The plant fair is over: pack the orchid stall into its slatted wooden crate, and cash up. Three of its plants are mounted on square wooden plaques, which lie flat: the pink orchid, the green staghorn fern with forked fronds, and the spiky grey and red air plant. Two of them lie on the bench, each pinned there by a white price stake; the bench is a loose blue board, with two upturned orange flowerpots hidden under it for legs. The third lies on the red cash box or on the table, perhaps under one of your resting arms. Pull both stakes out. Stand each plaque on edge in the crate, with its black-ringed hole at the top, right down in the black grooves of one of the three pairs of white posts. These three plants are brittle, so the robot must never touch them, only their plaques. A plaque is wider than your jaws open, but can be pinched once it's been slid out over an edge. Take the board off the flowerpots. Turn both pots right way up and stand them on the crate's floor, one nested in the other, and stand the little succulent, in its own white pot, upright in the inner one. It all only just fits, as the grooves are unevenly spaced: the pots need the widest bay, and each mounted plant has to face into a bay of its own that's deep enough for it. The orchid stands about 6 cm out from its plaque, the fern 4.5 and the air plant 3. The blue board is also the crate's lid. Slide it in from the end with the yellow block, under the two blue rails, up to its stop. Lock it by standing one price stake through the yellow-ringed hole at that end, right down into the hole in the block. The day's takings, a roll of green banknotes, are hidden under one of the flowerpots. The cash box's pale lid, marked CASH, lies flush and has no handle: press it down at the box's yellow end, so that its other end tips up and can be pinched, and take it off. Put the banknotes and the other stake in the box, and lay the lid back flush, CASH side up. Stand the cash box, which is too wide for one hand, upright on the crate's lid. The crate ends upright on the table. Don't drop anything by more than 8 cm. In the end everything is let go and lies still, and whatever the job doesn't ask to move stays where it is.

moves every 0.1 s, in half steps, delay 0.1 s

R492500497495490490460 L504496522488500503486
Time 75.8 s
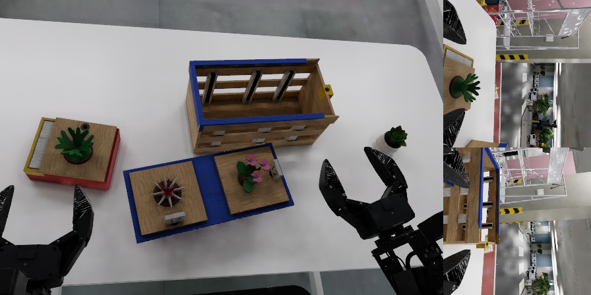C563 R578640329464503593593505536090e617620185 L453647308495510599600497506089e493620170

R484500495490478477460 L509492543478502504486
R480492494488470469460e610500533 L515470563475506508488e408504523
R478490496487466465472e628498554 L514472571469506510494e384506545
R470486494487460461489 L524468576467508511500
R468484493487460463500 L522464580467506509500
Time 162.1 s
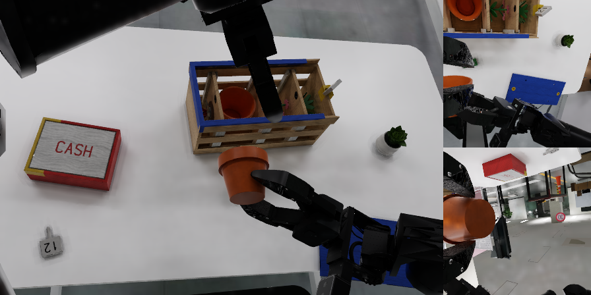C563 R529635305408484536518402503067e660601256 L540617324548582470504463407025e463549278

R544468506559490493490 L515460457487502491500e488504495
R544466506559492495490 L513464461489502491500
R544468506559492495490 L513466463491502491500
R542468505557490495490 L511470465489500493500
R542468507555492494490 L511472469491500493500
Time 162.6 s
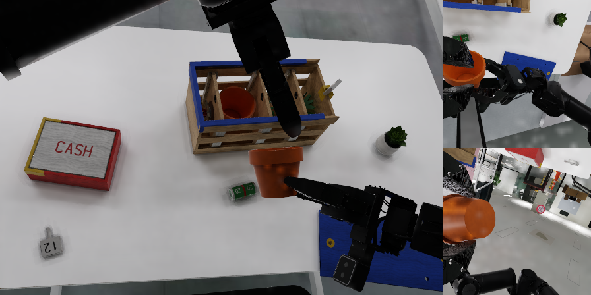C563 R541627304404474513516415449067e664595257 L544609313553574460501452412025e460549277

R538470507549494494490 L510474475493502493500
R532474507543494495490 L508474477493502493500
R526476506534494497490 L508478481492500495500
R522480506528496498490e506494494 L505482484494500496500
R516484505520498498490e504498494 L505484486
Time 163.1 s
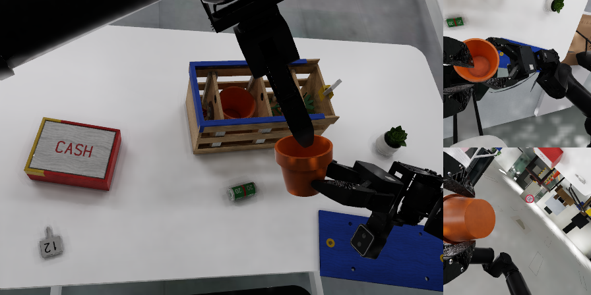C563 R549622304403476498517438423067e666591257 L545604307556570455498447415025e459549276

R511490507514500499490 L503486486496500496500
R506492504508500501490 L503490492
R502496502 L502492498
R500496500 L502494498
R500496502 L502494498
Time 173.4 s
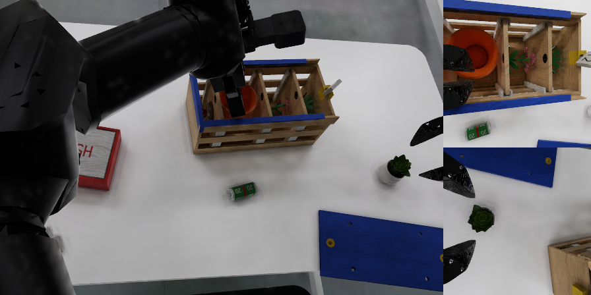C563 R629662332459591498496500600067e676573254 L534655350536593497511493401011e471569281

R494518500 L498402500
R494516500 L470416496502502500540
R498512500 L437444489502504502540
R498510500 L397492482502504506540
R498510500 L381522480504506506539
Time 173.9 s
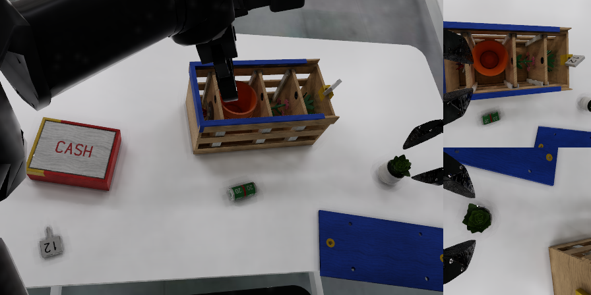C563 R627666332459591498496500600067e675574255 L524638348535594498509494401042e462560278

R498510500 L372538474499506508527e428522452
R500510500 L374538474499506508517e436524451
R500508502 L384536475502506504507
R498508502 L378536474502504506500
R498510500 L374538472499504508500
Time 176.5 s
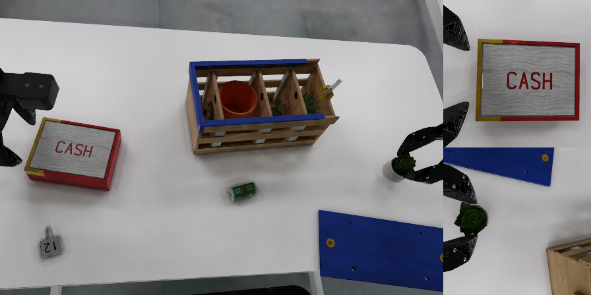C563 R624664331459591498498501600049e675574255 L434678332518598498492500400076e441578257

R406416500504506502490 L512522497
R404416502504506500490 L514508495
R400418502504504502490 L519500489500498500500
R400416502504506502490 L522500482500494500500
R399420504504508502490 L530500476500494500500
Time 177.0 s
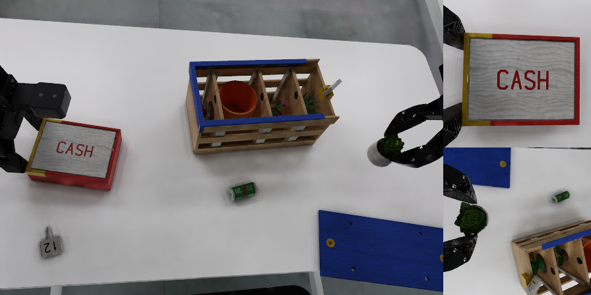C563 R603645330460592502507501600049e672572261 L437681331517599498494499400076e440578256

R395422508504506502490e451518560 L534498477500494498500
R394432518504506502490e436520571 L536498477498494498500
R388440525504506502490 L536500479498492498500
R389456537504506502490 L538498479500492498500
R392468548504508502490 L536498479500492498500
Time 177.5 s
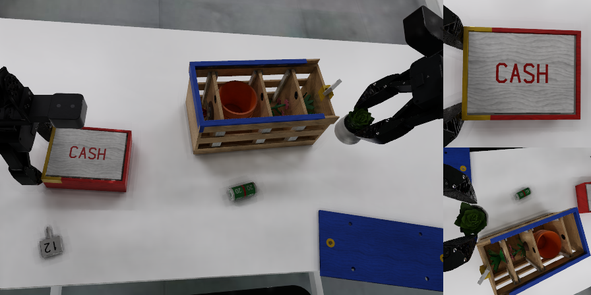C563 R575629335460591507516500599049e655575278 L445682325516599500502499400076e434575249

R396482552502510500490 L536498479500492496500
R395488558502508500490 L538500479500492496500
R399492558500508500490 L538500479498492498500
R403494558500510500490 L540500479498494498500
R409496553502508500490 L540498481500494496500
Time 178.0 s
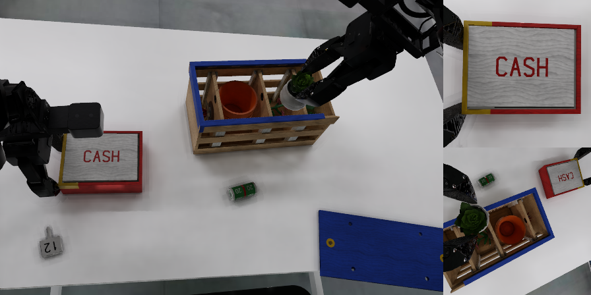C563 R549627350461591510525500597049e630575292 L452681320516599501510499400076e431574245

R416500547502508500490 L538498481500492496500
R433508541502506500490 L529500484498494498500
R443516532500504502490 L523500490e499510492
R470528520 L517500493500496498500e499510492
R487536509e488504499 L517500493
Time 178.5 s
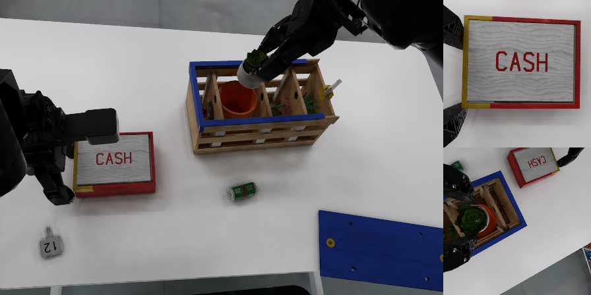C563 R534631359461591513530500595049e612574296 L457682318516599502515499401076e430575243

R496532502e500504498 L517498491
R502520500 L517498491498496498500
R500508502 L512500495
L508500497
L508500497
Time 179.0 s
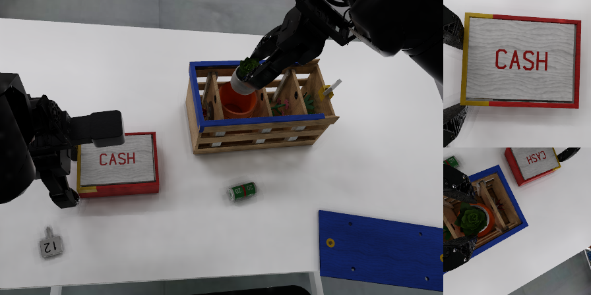C563 R533636359461591512530500595049e610576295 L458681317516599502517499401076e430575242

L508500499
L508500499
L508500497
L506500498
L504500498
hold
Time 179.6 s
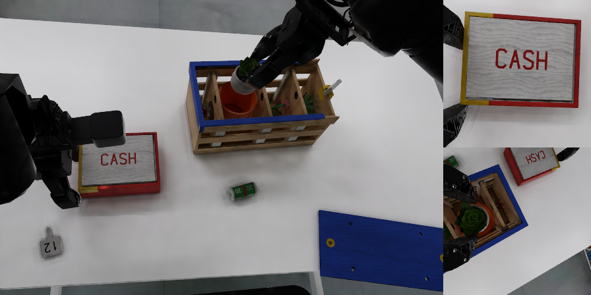C563 R533636359461591513530500595049e610576295 L459681316516599502517499401076e430575242

hold
L482496505500508498500
L461492509500514498500
L450496526502524504500
L459500539502534504500
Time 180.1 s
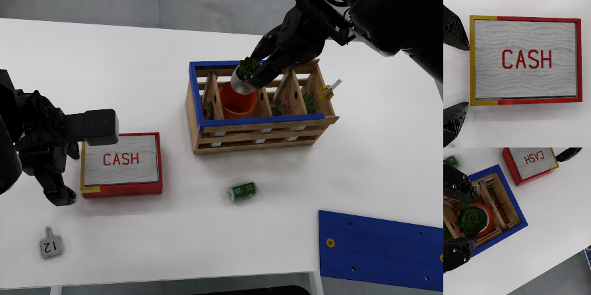C563 R533636359461591513530500595049e611576295 L455680319519598500505499400076e432575244

L472502544502536502500
L468502544502536504500
Re504486504 L468502544500536504500
Re506484504 L470502546500536504500
R506526504 L499504532502532504500
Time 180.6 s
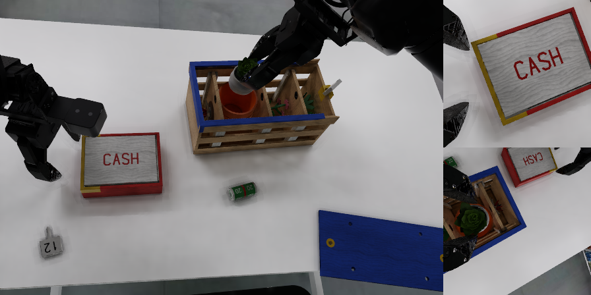C563 R533636359460591513530500595049e611576295 L453680330519598494468500405076e439578255

R502556500 L531504519500528504500
R500568494 L534502499500520504500
R496560494 L519500487500510504500
R496552494 L502500478
R496546494 L493500481e480504476
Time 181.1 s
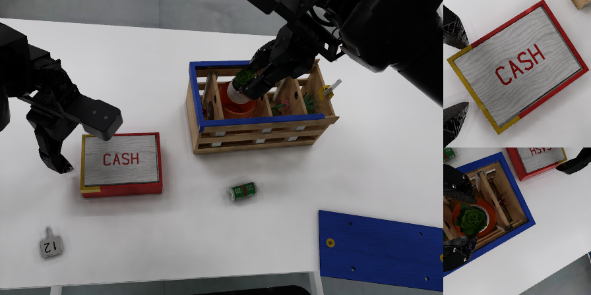C563 R534649360461591513530499595049e611580294 L461681330517598491454500411076e444579260

R496534496 L489502485e484504479
R496526496 L493502485
R496524496 L493502485
R496522496 L491504487
R496520498e500494502 L491504487
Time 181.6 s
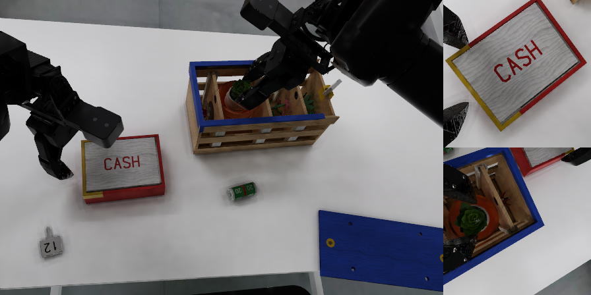C563 R534655360461591513530499595049e610583293 L461680327517598491454500411076e441579257

R496514498e502490504 L489504489
R500510500 L489504487
R502510502 L491504483
R500514500 L491506481
R498512498 L491506485
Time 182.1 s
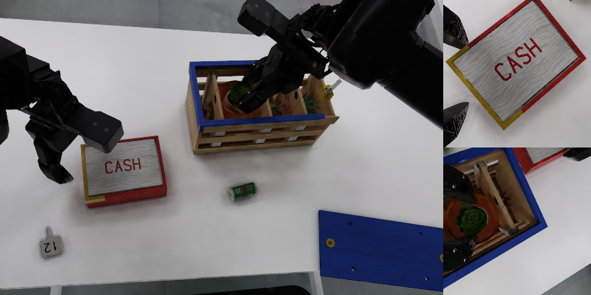C563 R533658360461591513530499595049e610583293 L461680324517598491454500411076e439579255

R498506498 L489506491
R496502498 L488504495
R496502498 L488504495
R496502498 L488504495
L488504495
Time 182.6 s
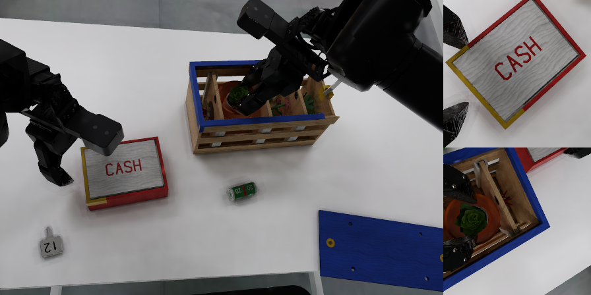C563 R533659359461591513530500595049e610583293 L461680324516598491454500411076e438578254

L490504497
L494502498
hold
hold
hold
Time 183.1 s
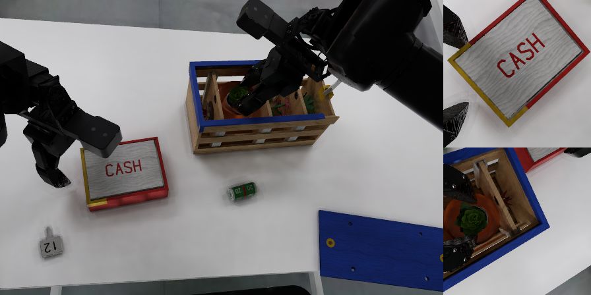C563 R533659359461591513530500595049e610583293 L460681323516598491454499411076e438578253

hold
R500498500500500500514 L497468510
R500498500500500500506 L497436518
R500482500 L532410523505490490461
R500466500 L565402515505482482461
R500438502 L578422504506482480467
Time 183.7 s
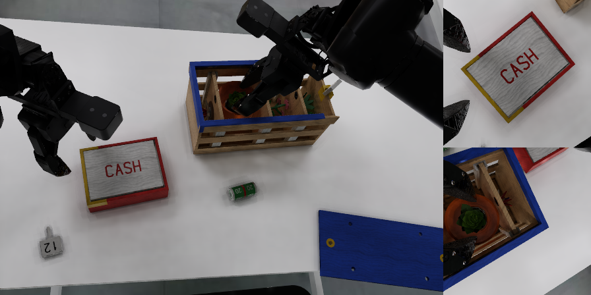C563 R533657359461591513530500595055e610582293 L462669325518598492459500409062e435574251

R502420502 L576442504505482482484
R504408500502506506473 L576452500503482482495
R506408494499512514473 L576450502505482482500
R522446482494524528479 L574450502505482482500e490504479
R533482469491534541491 L574450500503482482500e493506483
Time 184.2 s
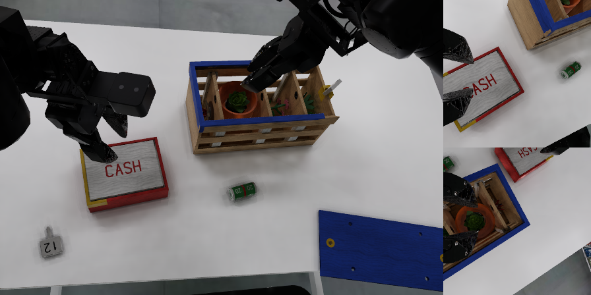C563 R534635358453587516539504592031e618582291 L482654325534594501478509403038e431571245

R561508437489538543500e599628418 L576450500504482480500
R577502416489536541500e595632389 L576450500504482480500
R590498409491530535500 L574452500503482482500
R590500407493528532500 L574452500503482482500
R592502405494526530500 L574454502503480482500
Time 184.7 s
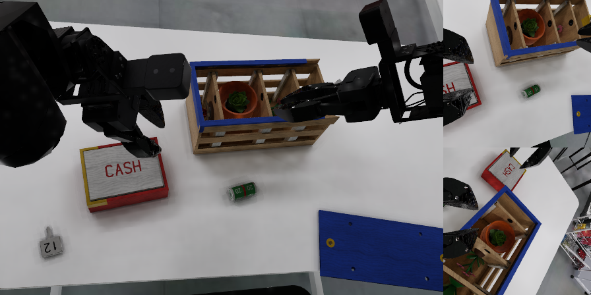C563 R552636337432568526558528576029e638608265 L501643325548587511499513401038e430571243

R594504405492526527500 L574458504503480482500
R594506405492526525500 L580464506504482480500
R594506405494526526500e592490309 L583468511504482480500
R596508401492526525500e591458295 L581476515504480480500e518534520
R599516394490524521500 L583478519504480480500e524542522
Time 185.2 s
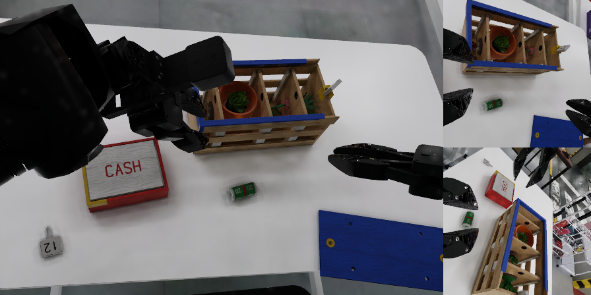C563 R572634317423551539563547562029e652616226 L517636328556579523519515403038e432573245

R593512395490524523500 L584488523502480480500
R593510397490524523500 L582494529504480480500
R595510397490526523500 L578500532504480480500
R593510397490526523500 L576504532502480480500
R592510399490526525500 L578506532502480480500
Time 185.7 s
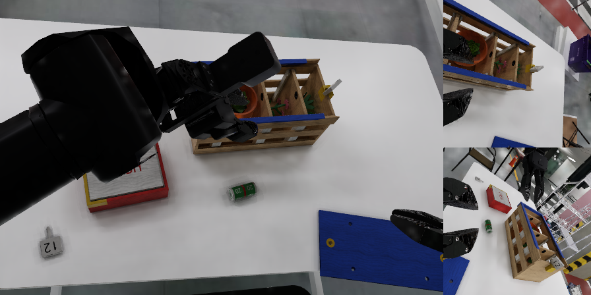C563 R595634291422535552560565546029e650601179 L536635336563568538540514409038e439585251

R592508399490526525500 L576506532502480480500
R594514399488528525500e456402420 L574506532500480480500
R592516401490528527500e473406442 L574506532500480480500e561564511
R585544413487530533500 L572504532502482480500e564564507
R578566428485536539500 L568506532501482482500
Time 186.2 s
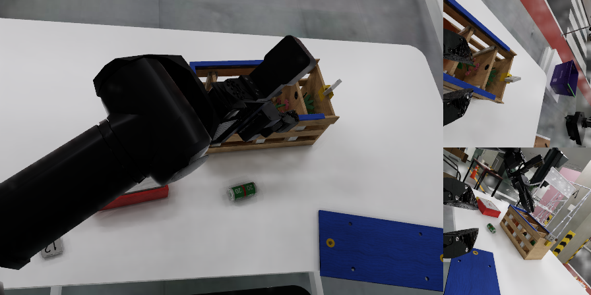C563 R621638265431518570548584525029e637583157 L556637346565556552559507420038e454599256

R557594462487538543500e493528509 L558504531501482484500
R541616491489540543500e506556527 L554504526501484486500
R522622500489534543500 L546504526501486488500
R520616504491532541500 L544504524501488488500
R519600510493530536500 L534506523503492492500
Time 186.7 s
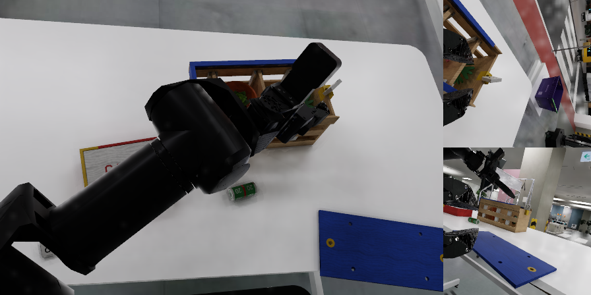C563 R632665260454504589517598504029e634593162 L569639353563547562570500429038e466608257

R515588507494526530500e511554543 L528508520500494496500
R507562517496518522500e521534536 L523508518
R494546524495510516500 L521504514500498496500
R492520527499504508500 L513502513
R492506523 L511506509
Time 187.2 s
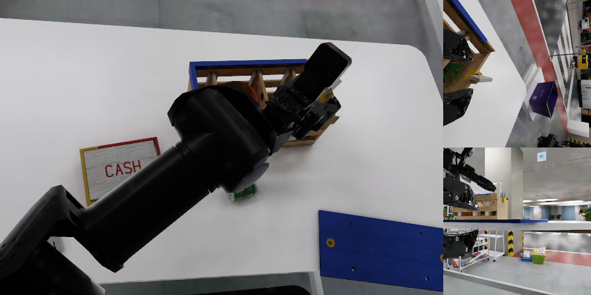C563 R634680265468500595500600500029e634604170 L574641357562546564572499431038e472611258

R495500514e516496503 L507502507
R498500504e516492501 L506496502
R496502496 L502494502
L502496502
L502496502
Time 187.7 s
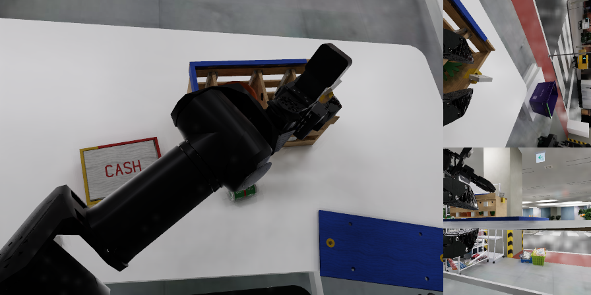C563 R633680267468500595500600500029e636605171 L575641357562546564572499431038e474611259

L502496502
L502496502
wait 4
R495500514 L511508511
R492500525 L518514522
R491496531 L520518520
R494496520e516496503 L511510511
R495498516e520494504 L509508507
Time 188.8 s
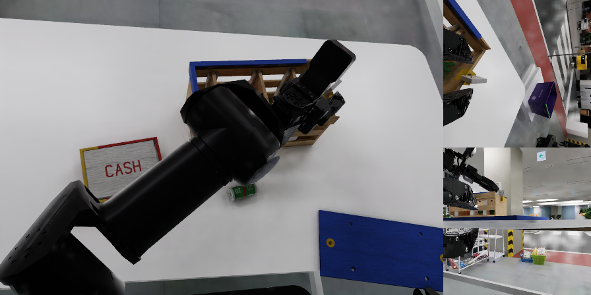C563 R632680270468500595500600500029e636605172 L578643361562545564572498431038e477611261

R491502513 L509510509
R491500513 L511512509
R495496516 L509510509e505488514
R497496518 L509508509500502502500e505486516
R497498518e516496505 L507510507
